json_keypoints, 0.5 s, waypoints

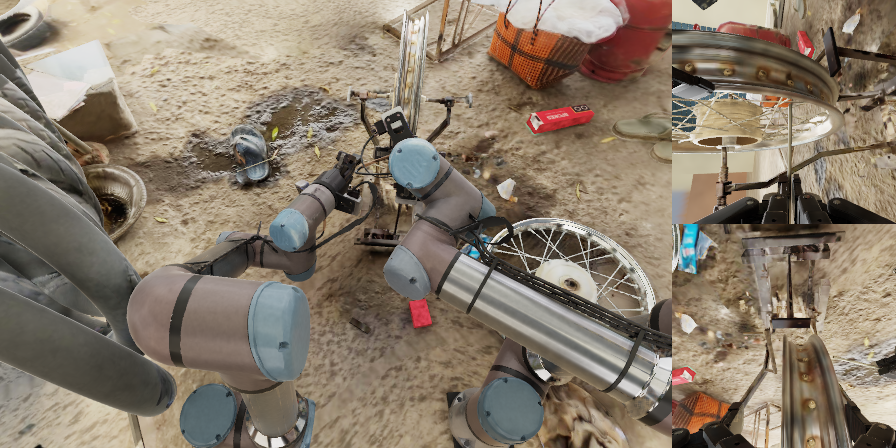R 515 -124 403, 70 -15 -69, 17 98 -4, 88. L 560 -8 330, 84 -48 -24, -23 9 -97, 5. Camera -106 49 1092, 53 -1 -85, -1 -100 0
{"right": {"points": [430.3, -105.9, 486.0, 505.3, -177.1, 404.7, 524.1, -71.3, 400.5]}, "left": {"points": [459.3, 49.9, 359.5, 557.2, -7.2, 318.2, 563.0, -9.4, 342.7]}}

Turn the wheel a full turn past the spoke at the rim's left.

{"right": {"points": [465.7, -109.8, 583.6, 547.8, -182.4, 511.1, 566.7, -77.1, 506.1]}, "left": {"points": [459.4, 50.0, 359.7, 557.9, -7.4, 321.0, 562.5, -9.1, 340.5]}}
